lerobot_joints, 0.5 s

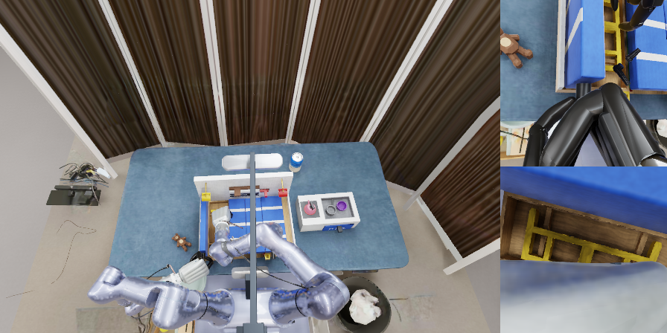R joints 122 -114 27 -65 44 74 -76, 357 122 97, -13 14 -98, 95 29 -9, 31, tips -18 93 123, -33 119 145, -31 77 88, -46 80 76, -61 81 63. L joints -18 -82 20 -77 130 93 69, 203 196 139, 51 -22 -83, 3 -96 27, 17, tips 17 95 111, 41 113 137, 32 81 73, 48 82 65, 64 82 55. Camera -92 9 1389, 51 -2 -86, -3 -100 0
{"right_j1.pos": 122.1, "right_j2.pos": -113.7, "right_j3.pos": 26.8, "right_j4.pos": -65.0, "right_j5.pos": 43.7, "right_j6.pos": 74.1, "right_j7.pos": -76.0, "right_grip.pos": 29, "right_thumb_x.pos": -18.2, "right_thumb_y.pos": 93.3, "right_thumb_z.pos": 122.6, "right_index_x.pos": -32.7, "right_index_y.pos": 118.8, "right_index_z.pos": 144.8, "right_middle_x.pos": -30.9, "right_middle_y.pos": 77.4, "right_middle_z.pos": 88.1, "right_ring_x.pos": -46.2, "right_ring_y.pos": 79.6, "right_ring_z.pos": 75.6, "right_little_x.pos": -61.2, "right_little_y.pos": 81.2, "right_little_z.pos": 63.4, "left_j1.pos": -18.1, "left_j2.pos": -81.9, "left_j3.pos": 20.5, "left_j4.pos": -77.2, "left_j5.pos": 130.4, "left_j6.pos": 93.3, "left_j7.pos": 69.5, "left_grip.pos": 16, "left_thumb_x.pos": 16.8, "left_thumb_y.pos": 94.6, "left_thumb_z.pos": 110.8, "left_index_x.pos": 40.8, "left_index_y.pos": 112.9, "left_index_z.pos": 136.7, "left_middle_x.pos": 31.9, "left_middle_y.pos": 81.3, "left_middle_z.pos": 73.4, "left_ring_x.pos": 48.4, "left_ring_y.pos": 82.0, "left_ring_z.pos": 65.2, "left_little_x.pos": 64.3, "left_little_y.pos": 82.1, "left_little_z.pos": 55.4}

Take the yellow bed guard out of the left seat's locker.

{"right_j1.pos": 122.8, "right_j2.pos": -120.3, "right_j3.pos": 25.7, "right_j4.pos": -55.9, "right_j5.pos": 42.6, "right_j6.pos": 70.2, "right_j7.pos": -76.3, "right_grip.pos": 0, "right_thumb_x.pos": -16.9, "right_thumb_y.pos": 95.5, "right_thumb_z.pos": 118.6, "right_index_x.pos": -32.2, "right_index_y.pos": 112.4, "right_index_z.pos": 142.9, "right_middle_x.pos": -30.8, "right_middle_y.pos": 77.5, "right_middle_z.pos": 88.0, "right_ring_x.pos": -46.2, "right_ring_y.pos": 79.6, "right_ring_z.pos": 75.6, "right_little_x.pos": -61.1, "right_little_y.pos": 81.3, "right_little_z.pos": 63.4, "left_j1.pos": -17.9, "left_j2.pos": -81.7, "left_j3.pos": 20.6, "left_j4.pos": -77.2, "left_j5.pos": 130.4, "left_j6.pos": 93.2, "left_j7.pos": 69.6, "left_grip.pos": 0, "left_thumb_x.pos": 16.8, "left_thumb_y.pos": 94.5, "left_thumb_z.pos": 110.9, "left_index_x.pos": 40.8, "left_index_y.pos": 112.7, "left_index_z.pos": 136.6, "left_middle_x.pos": 31.8, "left_middle_y.pos": 81.4, "left_middle_z.pos": 73.3, "left_ring_x.pos": 48.4, "left_ring_y.pos": 82.0, "left_ring_z.pos": 65.2, "left_little_x.pos": 64.3, "left_little_y.pos": 82.1, "left_little_z.pos": 55.4}
